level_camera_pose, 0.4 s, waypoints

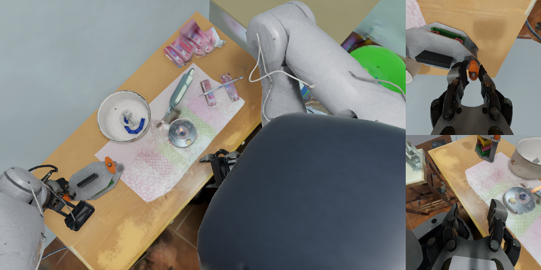R 7 925 74, -87 44 -21, -23 0 97, 68. L -387 893 11, 1 100 1, -61 1 -79, 21. Camera 1087, 0 98 20, 100 0 0
R502731268413544479477500597068 L403723253501600501439501421021

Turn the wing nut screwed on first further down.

L403724252500600500412500453040
